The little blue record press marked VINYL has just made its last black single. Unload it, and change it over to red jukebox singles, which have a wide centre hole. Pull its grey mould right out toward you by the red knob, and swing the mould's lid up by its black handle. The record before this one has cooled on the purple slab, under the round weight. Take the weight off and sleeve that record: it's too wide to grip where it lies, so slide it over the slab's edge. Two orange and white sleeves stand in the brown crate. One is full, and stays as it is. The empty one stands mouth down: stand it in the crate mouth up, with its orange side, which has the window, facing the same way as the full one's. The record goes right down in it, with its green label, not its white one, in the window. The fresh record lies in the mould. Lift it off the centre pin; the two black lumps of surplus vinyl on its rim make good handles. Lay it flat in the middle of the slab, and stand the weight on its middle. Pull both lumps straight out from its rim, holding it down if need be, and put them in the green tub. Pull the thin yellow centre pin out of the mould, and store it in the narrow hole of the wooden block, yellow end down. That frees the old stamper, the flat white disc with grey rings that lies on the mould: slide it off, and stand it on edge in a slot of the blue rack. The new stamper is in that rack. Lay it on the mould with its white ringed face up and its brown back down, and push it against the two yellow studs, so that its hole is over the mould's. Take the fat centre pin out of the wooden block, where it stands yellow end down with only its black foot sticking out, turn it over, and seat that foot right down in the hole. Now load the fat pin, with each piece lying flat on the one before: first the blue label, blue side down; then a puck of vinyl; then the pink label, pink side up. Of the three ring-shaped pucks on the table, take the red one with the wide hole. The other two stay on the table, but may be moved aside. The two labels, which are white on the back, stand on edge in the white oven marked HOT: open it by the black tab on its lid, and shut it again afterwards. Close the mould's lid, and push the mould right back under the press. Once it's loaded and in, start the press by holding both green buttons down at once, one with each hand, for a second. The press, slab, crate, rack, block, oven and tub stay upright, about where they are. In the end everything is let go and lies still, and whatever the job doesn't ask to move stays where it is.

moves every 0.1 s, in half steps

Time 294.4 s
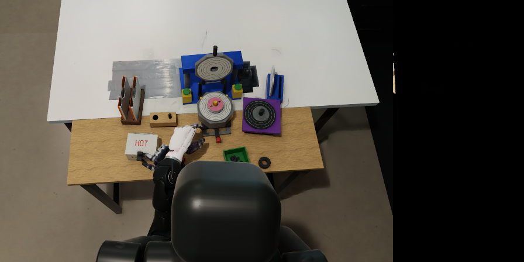C566 R456778344407535516476415547034e557773293 L513768365570566528492468594028e476784275

L516512499494504498500
L506500500
L504500502
hold
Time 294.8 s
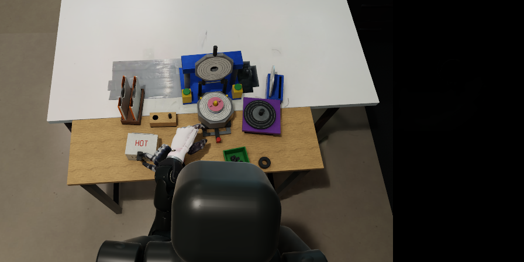C566 R456778344408535516476415547034e557773293 L514769365570566527493469595028e477783276

hold
hold
hold
R516494495 L492466504
R534490492 L480432509
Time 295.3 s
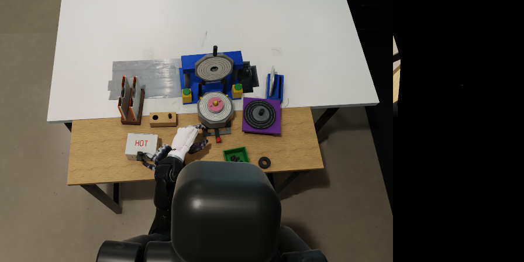C566 R457776344407534516477414546034e559774293 L514767365571566523494472596028e476783278

R546492490 L457414524506498500500
R552504493 L442420531506498502500
R575504472493484486500 L430432536504496502500
R595502449489466477500 L426434536506496502500e466476568
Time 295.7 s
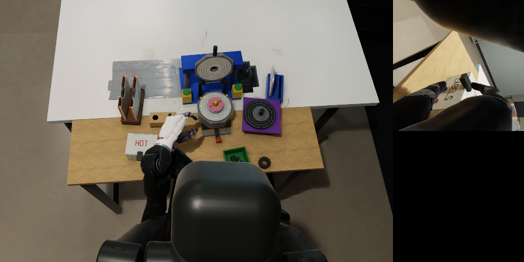C566 R467774338407538506469418548034e571773293 L504754370571566524493472596028e472780290

R620488465493466472500 L451458525506498502500e486484541
R632480491496474472500 L481478511
R631468517499482474500 L498494500
R628464531499488476500
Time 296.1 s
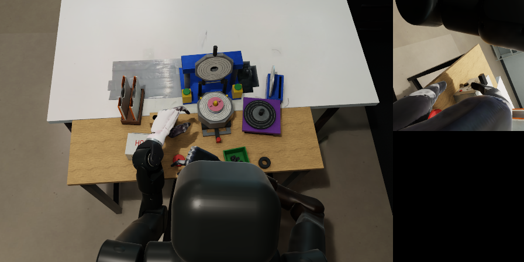C566 R490770333415550485449427546034e594763299 L499750372571566527492470595028e470778295

R621458550501494478500
R615454558501498480500
R606450568501504482500
R600448577501510482500
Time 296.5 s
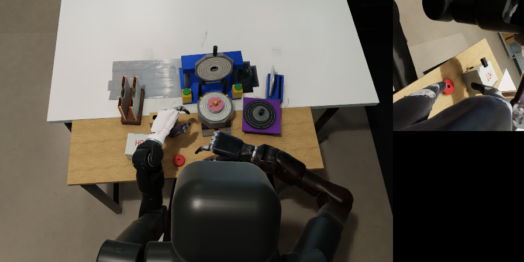C566 R510760343421558481441435548034e610748304 L499750372571566527492470595028e470778295

R591446585501514482500
R583442590501516484500
R569440596501520486500
R562440601499522486500e514424531
